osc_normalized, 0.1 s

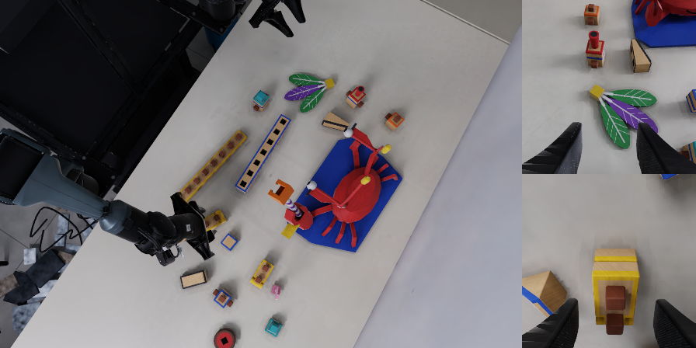R 299 -206 54, 14 30 -94, -90 44 1, 51. L 231 281 193, 75 -6 -66, -10 -99 -2, 41. Camera 453 -195 964, -12 18 -98, 84 55 0

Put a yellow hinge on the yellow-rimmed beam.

[0.005, 0.011, -0.024, -0.004, -0.010, 0.004, -0.03, 0.000, 0.000, 0.000, 0.000, 0.000, 0.000, 0.16]
